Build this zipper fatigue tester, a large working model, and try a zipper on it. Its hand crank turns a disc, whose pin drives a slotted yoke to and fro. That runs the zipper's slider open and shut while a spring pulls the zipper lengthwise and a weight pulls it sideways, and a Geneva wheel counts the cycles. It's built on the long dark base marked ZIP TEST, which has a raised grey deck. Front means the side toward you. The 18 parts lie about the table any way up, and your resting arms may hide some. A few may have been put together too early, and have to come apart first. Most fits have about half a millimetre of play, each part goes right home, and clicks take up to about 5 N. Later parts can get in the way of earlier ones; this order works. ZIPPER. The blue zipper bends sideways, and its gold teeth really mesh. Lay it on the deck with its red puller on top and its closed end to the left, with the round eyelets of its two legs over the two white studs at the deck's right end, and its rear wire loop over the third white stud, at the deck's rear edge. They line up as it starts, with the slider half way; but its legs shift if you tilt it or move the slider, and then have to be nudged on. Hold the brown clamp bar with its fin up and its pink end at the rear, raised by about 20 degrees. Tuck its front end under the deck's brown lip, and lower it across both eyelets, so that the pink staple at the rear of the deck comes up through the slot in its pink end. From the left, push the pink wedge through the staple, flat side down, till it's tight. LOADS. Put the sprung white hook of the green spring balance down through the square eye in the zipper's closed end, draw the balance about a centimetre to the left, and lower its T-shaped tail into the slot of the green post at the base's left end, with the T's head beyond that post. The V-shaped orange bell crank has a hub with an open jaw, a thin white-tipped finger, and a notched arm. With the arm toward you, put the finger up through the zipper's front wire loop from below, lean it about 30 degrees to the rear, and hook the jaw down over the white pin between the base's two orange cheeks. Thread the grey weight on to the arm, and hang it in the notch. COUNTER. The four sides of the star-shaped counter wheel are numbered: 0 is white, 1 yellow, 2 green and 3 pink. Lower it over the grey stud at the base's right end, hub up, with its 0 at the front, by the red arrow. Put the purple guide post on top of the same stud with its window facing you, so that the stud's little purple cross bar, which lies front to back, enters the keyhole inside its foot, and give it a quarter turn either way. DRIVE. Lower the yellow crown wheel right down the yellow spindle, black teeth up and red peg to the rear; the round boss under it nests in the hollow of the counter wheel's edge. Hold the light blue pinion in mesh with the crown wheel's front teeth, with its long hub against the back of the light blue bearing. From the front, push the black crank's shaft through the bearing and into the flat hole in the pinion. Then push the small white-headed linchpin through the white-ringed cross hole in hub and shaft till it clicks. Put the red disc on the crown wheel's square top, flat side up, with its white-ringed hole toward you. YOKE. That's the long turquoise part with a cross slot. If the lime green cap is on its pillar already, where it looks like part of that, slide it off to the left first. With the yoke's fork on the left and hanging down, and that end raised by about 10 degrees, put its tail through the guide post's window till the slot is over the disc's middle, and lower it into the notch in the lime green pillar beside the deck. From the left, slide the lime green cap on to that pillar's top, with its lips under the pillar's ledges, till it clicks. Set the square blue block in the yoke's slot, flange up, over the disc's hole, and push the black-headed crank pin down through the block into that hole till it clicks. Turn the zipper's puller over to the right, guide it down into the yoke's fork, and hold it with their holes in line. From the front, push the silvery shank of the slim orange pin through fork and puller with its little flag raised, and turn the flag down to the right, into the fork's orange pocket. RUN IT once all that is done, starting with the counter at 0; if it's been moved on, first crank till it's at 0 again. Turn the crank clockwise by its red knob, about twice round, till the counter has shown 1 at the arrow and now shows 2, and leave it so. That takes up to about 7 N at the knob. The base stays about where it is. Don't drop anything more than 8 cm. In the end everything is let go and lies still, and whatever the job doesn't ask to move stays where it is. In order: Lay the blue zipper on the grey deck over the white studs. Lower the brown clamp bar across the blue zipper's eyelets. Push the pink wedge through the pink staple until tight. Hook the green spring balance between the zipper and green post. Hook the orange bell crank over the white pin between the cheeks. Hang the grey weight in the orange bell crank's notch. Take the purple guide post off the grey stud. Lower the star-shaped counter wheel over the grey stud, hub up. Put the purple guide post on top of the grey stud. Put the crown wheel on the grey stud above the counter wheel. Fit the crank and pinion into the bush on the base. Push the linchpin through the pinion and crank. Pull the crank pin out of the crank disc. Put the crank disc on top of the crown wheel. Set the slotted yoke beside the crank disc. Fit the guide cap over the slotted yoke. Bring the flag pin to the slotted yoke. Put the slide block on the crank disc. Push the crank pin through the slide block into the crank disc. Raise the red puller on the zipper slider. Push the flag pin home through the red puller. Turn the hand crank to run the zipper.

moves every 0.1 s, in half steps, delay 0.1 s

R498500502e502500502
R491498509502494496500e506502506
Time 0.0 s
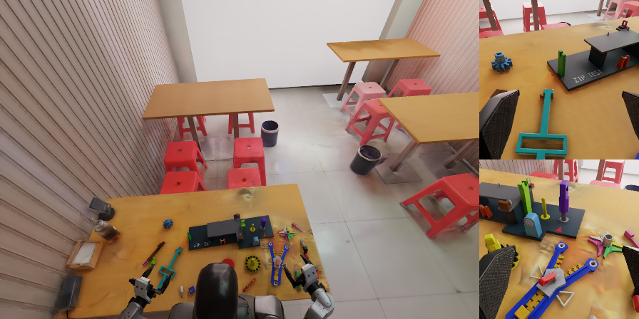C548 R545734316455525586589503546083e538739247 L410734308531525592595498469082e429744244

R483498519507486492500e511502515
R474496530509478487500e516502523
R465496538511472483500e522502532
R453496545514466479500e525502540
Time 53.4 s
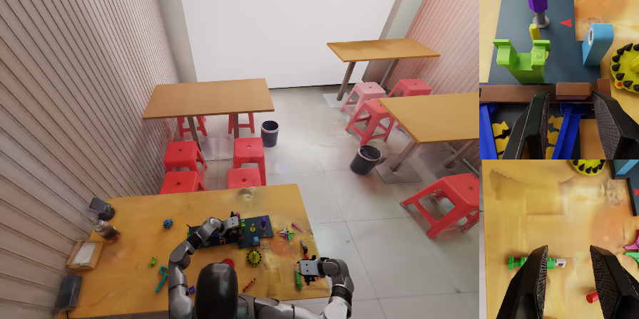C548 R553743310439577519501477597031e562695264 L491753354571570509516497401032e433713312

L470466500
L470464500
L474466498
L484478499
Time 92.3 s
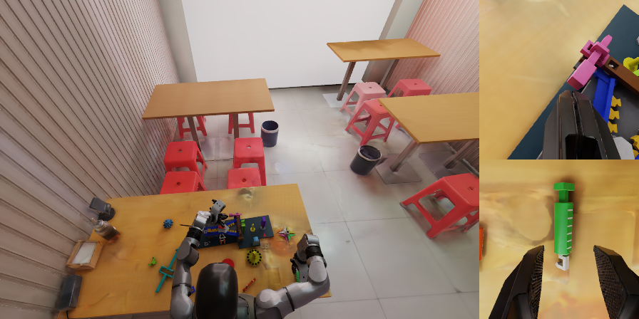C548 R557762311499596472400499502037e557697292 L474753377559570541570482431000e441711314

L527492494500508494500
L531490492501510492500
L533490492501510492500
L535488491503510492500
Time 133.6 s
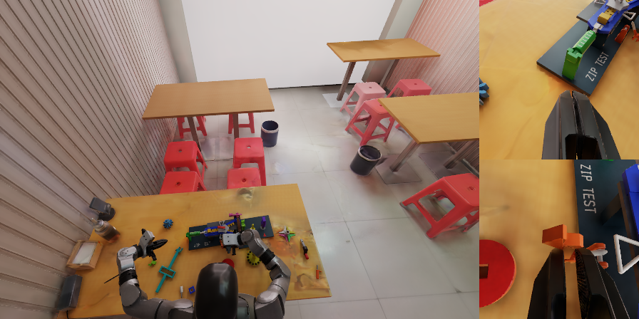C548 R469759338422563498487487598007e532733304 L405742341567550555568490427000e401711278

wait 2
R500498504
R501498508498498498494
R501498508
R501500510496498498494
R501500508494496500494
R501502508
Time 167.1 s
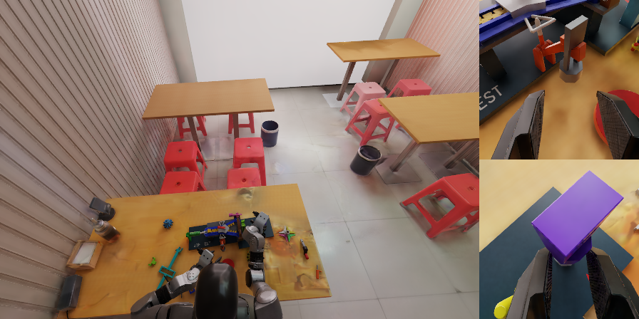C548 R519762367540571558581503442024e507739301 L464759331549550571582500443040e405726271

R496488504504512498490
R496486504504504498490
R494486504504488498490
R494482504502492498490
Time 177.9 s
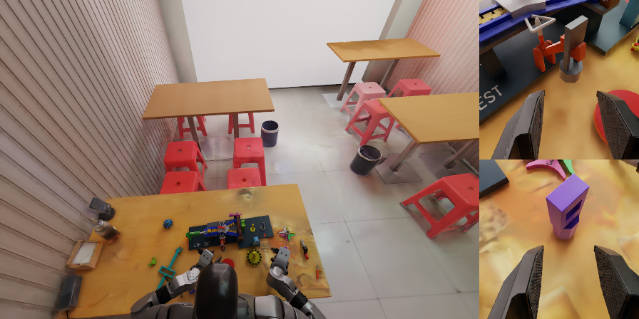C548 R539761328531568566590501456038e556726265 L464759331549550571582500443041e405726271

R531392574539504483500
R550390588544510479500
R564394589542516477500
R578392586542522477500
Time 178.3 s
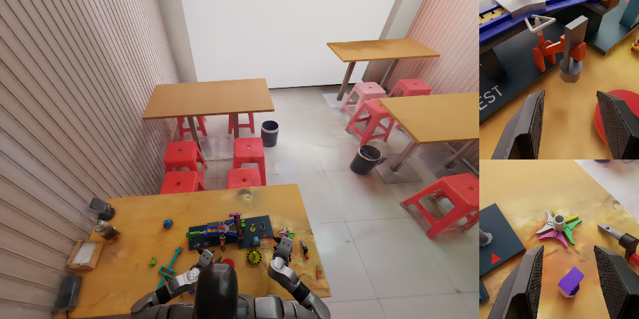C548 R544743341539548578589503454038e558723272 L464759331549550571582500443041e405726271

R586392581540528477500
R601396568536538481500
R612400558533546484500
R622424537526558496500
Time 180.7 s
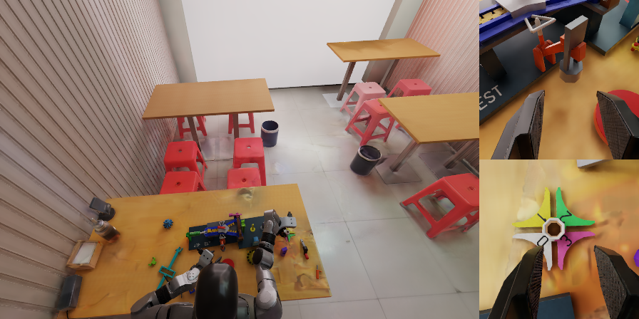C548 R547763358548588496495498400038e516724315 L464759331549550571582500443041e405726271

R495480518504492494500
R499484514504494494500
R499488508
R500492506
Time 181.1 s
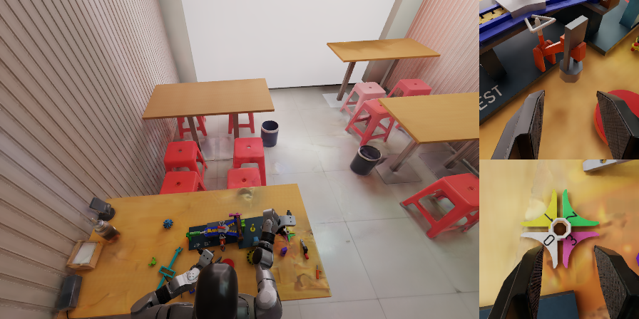C548 R546761360550587498498499400038e515723315 L464759331549550571582500443041e405726271

R498496502
hold
hold
hold
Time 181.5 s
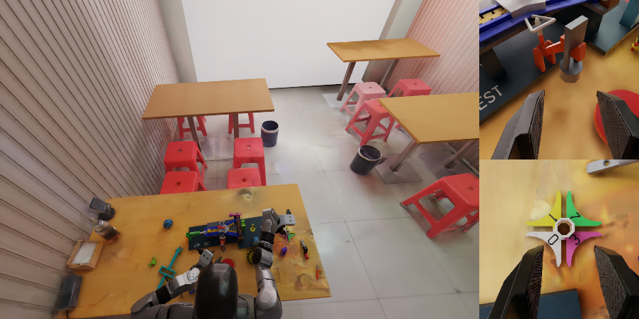C548 R546760361551586500498500400038e515723315 L464759331549550571582500443041e405726271

hold
R506516500500500500494
R514530501500500500494
R520542499
R524544498
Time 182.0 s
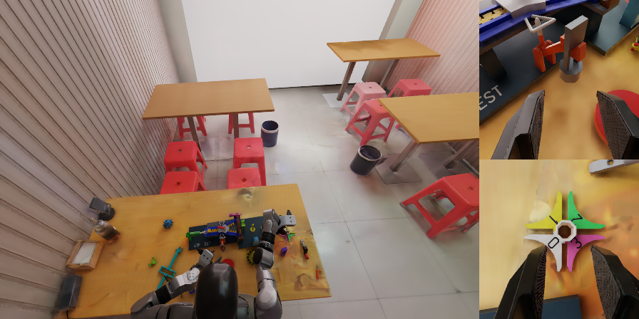C548 R548763361551586500499500400033e516723315 L464759331549550571582500443041e405726271

R520540497
R518536497
R510524499
R504512500
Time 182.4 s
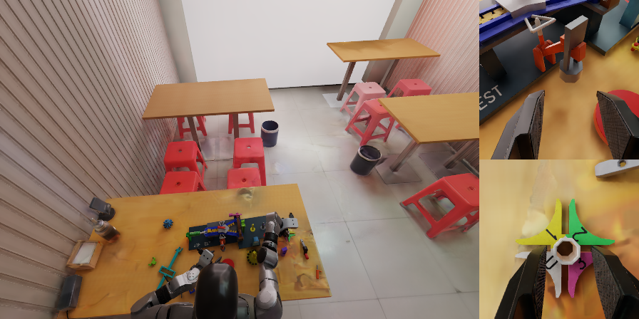C548 R551770360551586499499500400033e520722315 L464759331549550571582500443041e405726271

hold
hold
R502498500502502500476
R502498500502502500476
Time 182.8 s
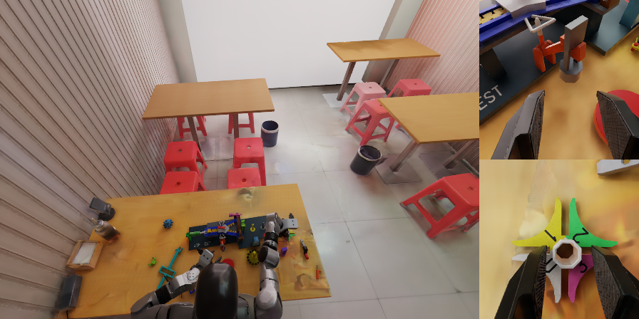C548 R551771360551586499499500400027e521721315 L464759331549550571582500443041e405726271

R502498500500500500488
R500502498498500500491
R498502498498500500490
R500500500500500500490
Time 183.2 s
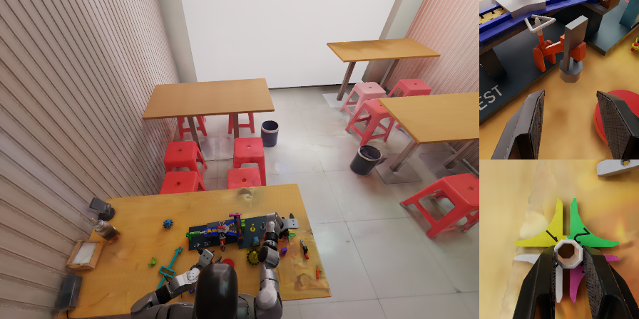C548 R552771360551586499499500400019e521721315 L464759331549550571582500443041e405726271

R500492500
R500486500
R498472500
R498460500
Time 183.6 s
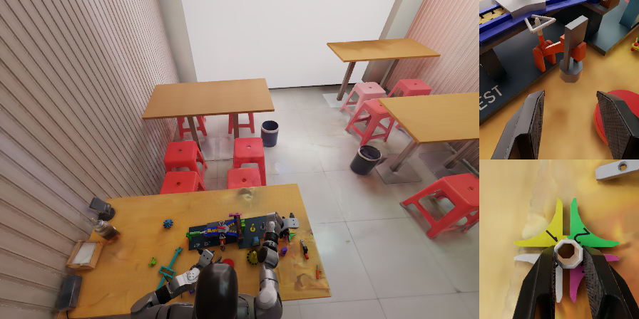C548 R552769361551586499499500400019e520722315 L464759331549550571582500443041e405726271

R498460500
R498466500
R498480500e486494503
R496492502e486494503
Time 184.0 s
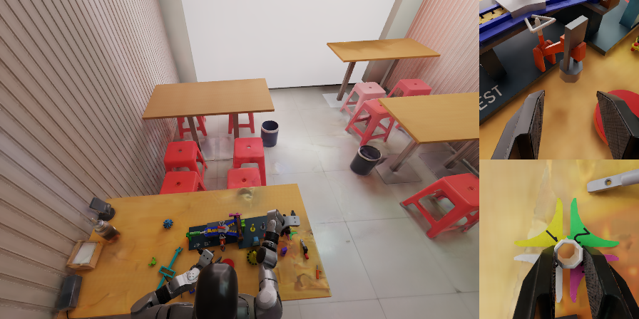C548 R552762360551586499498500400019e519722315 L464759331549550571582500443041e405726271

hold
R504500498
hold
R498498504
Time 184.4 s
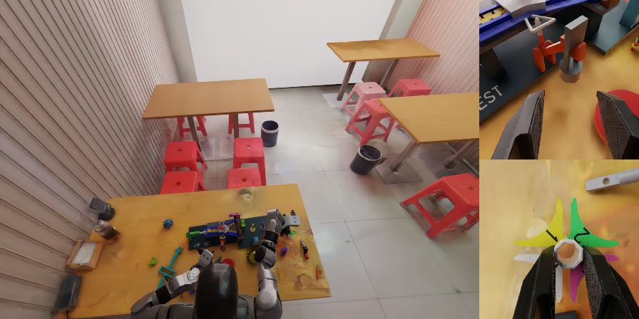C548 R552762360551586499498500400019e518722315 L464759331549550571582500443041e405726271

R498498504
hold
hold
hold
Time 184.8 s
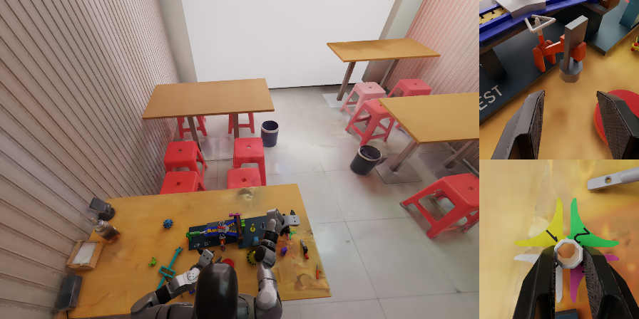C548 R551762360551586499499500400019e518721316 L464759331549550571582500443041e405726271

R514484523511492489490
R529468544522482478490
R541440573533464462490
R547420592539452455490
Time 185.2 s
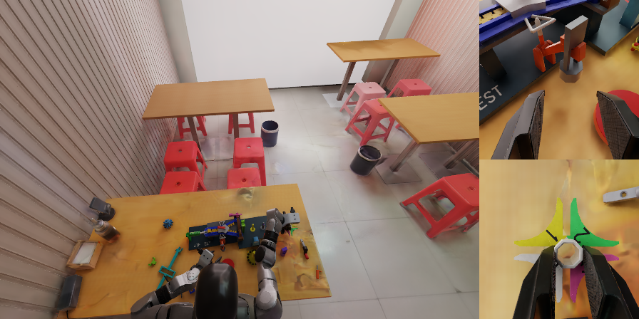C548 R554759366557581511507508401019e518721316 L464759331549550571582500443041e405726271

R535406601538444451490
R519402600534438450490
R495408594528434452490
R479410589524432452490
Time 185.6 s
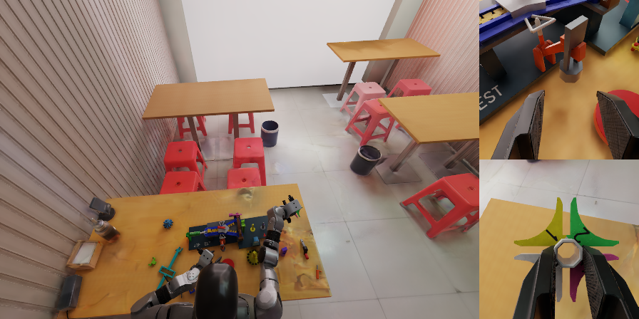C548 R559743383567556549544523413019e521721315 L464759331549550571582500443041e405726271

R460420579517430453490
R449428572511428455490
R432448557503426458490
R422462546497424460490
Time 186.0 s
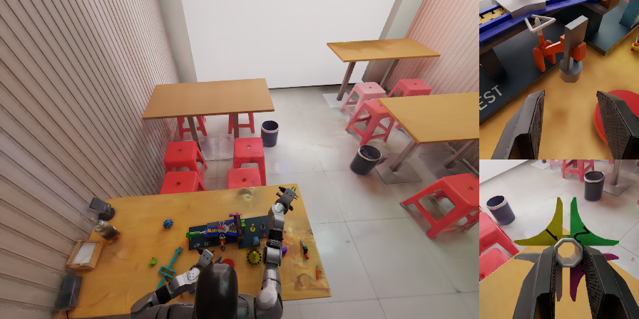C548 R553729397550532581582513444019e525719315 L464759331549550571582500443041e405726271

R411482532491424463490
R414496518487426465490
R414514502478428468490
R419528490474430470490
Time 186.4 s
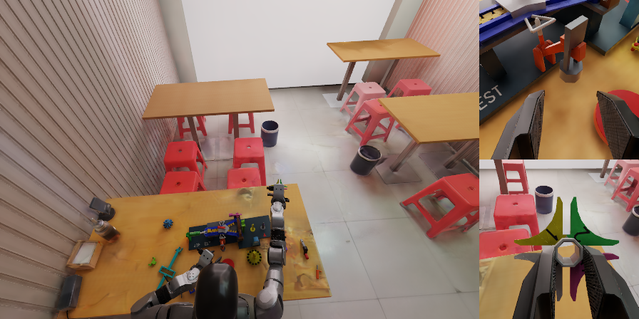C548 R538726402514530594599489488019e529717315 L464759331549550571582500443041e405726271

R428544471466434473490
R433550457462436477490
R446556442457440481490
R455562430453444483490
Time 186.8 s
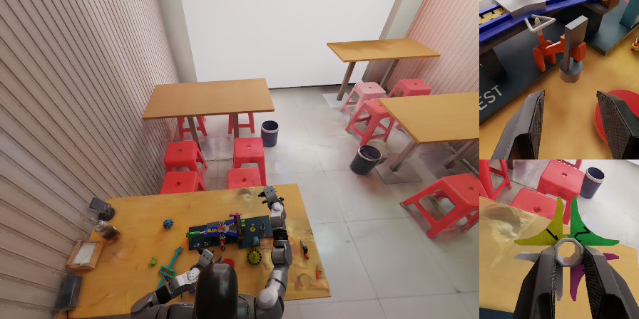C548 R526734396482550585591475533019e533715314 L464759331549550571582500443041e405726271

R466558415449448486490
R475558406445452490490
R485544405448458494490
R489534405450464496490
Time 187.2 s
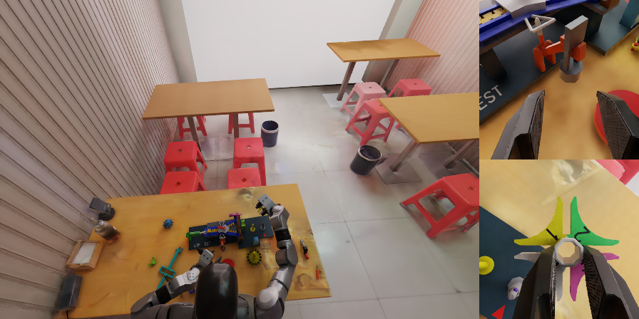C548 R521745380466576555572483568019e537713313 L464759331549550571582500443041e405726271

R493518425462476501490
R494508443472484504490
R496508472488492505490
R497514492498498506490
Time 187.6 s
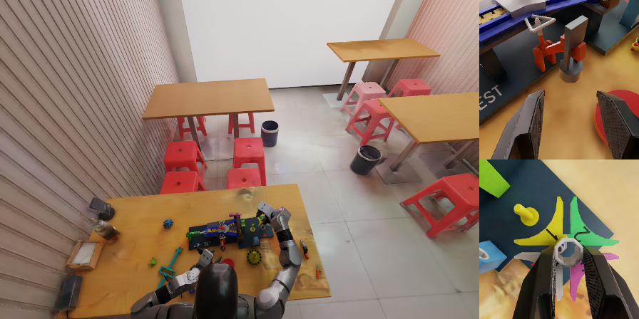C548 R521750367462587530559498580019e540711311 L464759331549550571582500443041e405726271

R496508502501502508490
R496498506503502508490e504494498
R498490506503504508490e504490498
R496490504501502508490
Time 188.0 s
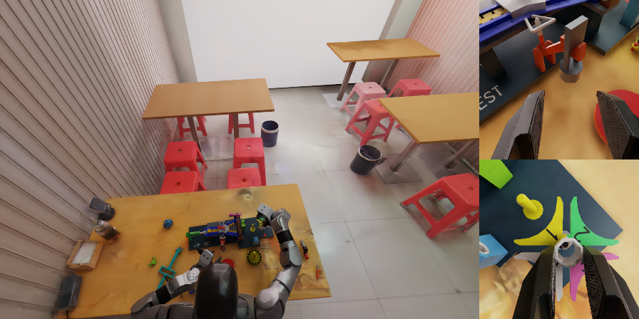C548 R521753366462588528558499581019e540712311 L464759331549550571582500443041e405726271

R496490506501504508490
R497488508503504508490
R498490506504502506490
R498494502
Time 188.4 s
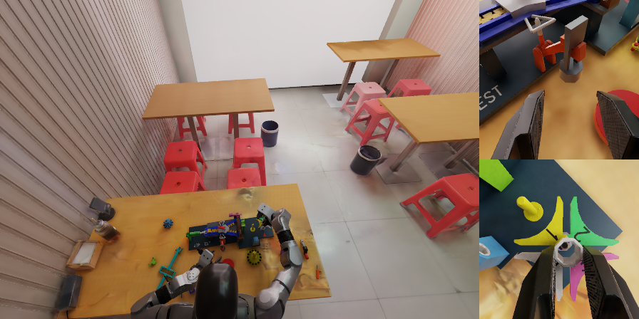C548 R521752367460587529559500581019e541711311 L464759331549550571582500443041e405726271

hold
hold
hold
hold
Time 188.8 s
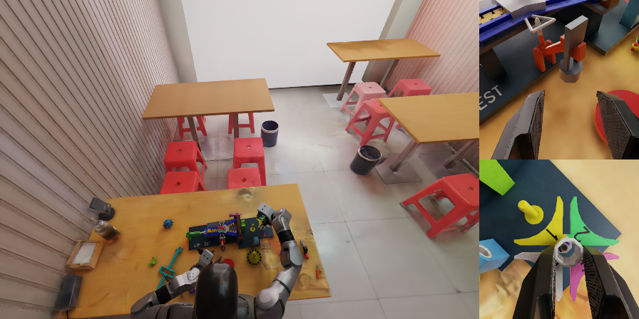C548 R520751367459586530559500581019e541711311 L464759331549550571582500443041e405726271

R500502500
R498506500
R498508500
R498508498
R496506500
R496502500
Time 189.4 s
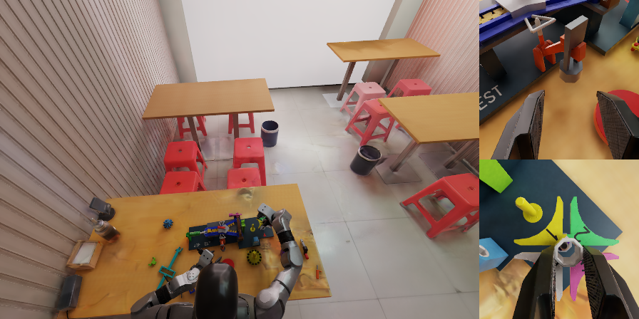C548 R521753367459586530559500581019e541712311 L464759331549550571582500443041e405726271

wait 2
R498504500
R498506500
R498510500
R498510500
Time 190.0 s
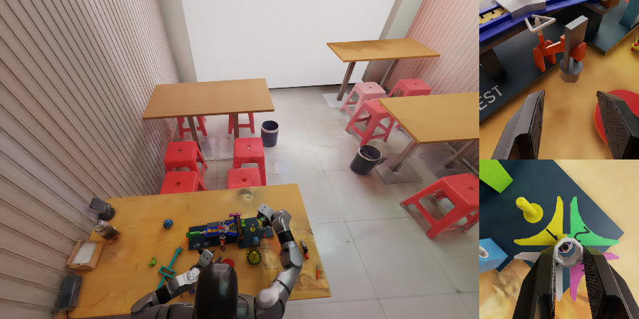C548 R520753367459586530559500581019e541712311 L464759331549550571582500443041e405726271

R500510500
R500510500
R500510500
R500512500
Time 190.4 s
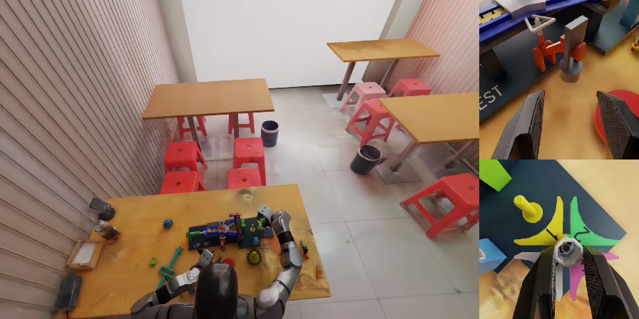C548 R520755367459586530559500581019e541713310 L464759331549550571582500443041e405726271

R500510500
R500510500
R500510500
R500512500
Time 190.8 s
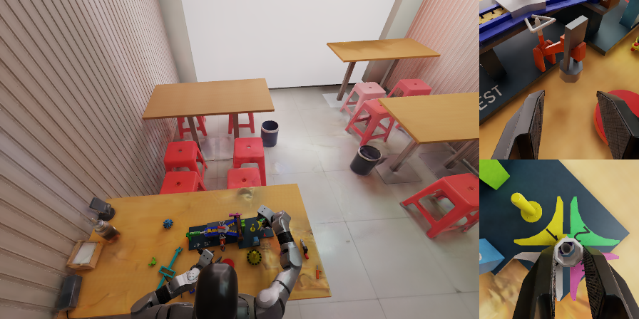C548 R520757367459586530559500581019e541714310 L464759331549550571582500443041e405726271

R498512500
R498512500
R500510500
R500510500
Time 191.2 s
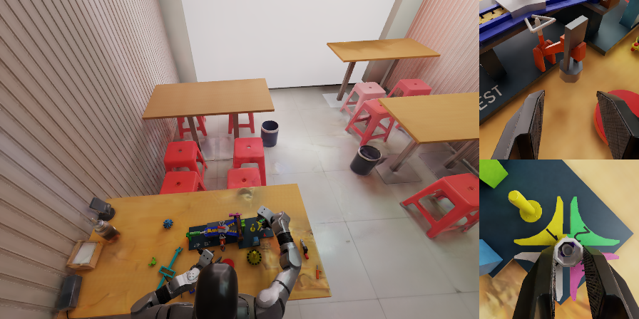C548 R520758367459586530559500581019e540715310 L464759331549550571582500443041e405726271

R502512500
R500514500
R500514500
R500514500
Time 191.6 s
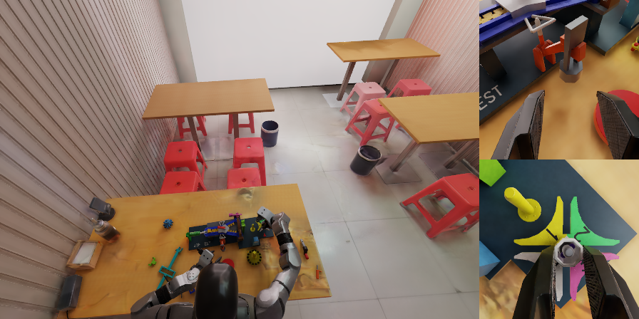C548 R520760367459586530559500581019e540715310 L464759331549550571582500443041e405726271

R500514498
R500514498
R500514500
R502516500
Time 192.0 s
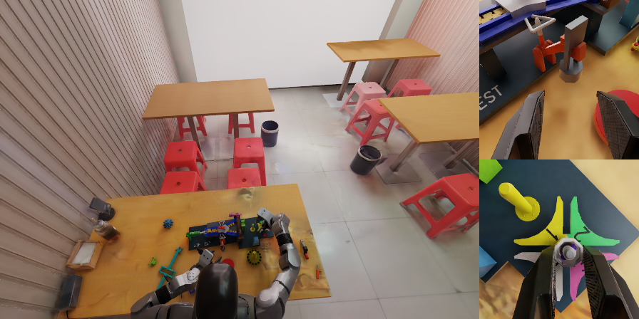C548 R520762367459586530559500581019e540716310 L464759331549550571582500443041e405726271

R500516498
R500516498
R500514500
R500514500
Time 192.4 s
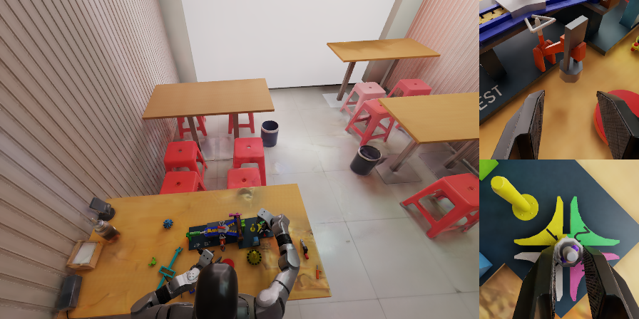C548 R520764367459586530559500581019e539717310 L464759331549550571582500443041e405726271

R500516498
R498516498
R498516498
R500512498
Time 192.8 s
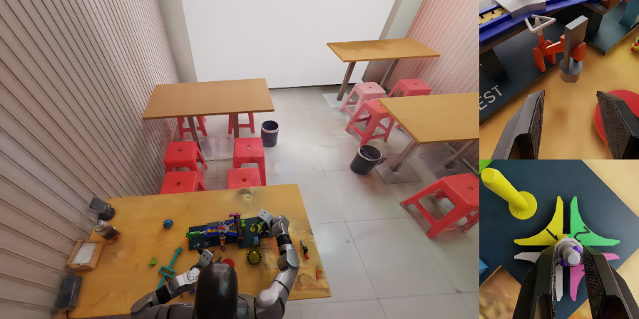C548 R520767367459586530559500580019e539718310 L464759331549550571582500443041e405726271

R500510498498500498490
R500508498
R500506498
R500506496
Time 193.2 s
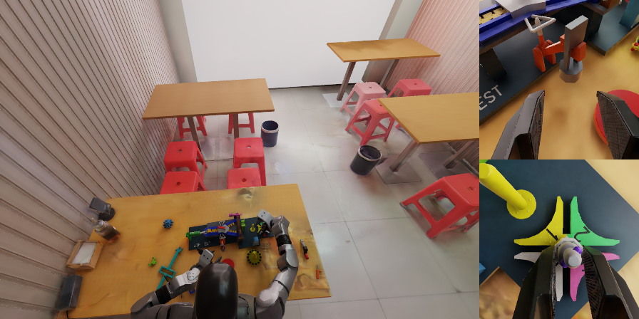C548 R520768367459586530560501580019e538719310 L464759331549550571582500443041e405726271

R500506496
R500506498
R500506498
R500506496
R500506496
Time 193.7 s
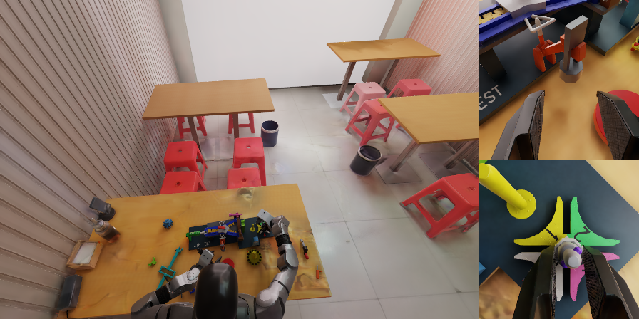C548 R520768367459586530560501580019e538719310 L464759331549550571582500443041e405726271

R500506498
R500506498
R500506498
R500502500
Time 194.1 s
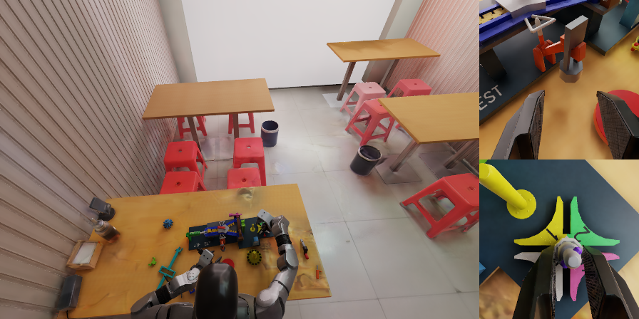C548 R520768367459586530560501580019e538719310 L464759331549550571582500443041e405726271

R500498502500500500490
hold
hold
R500498502502500500520
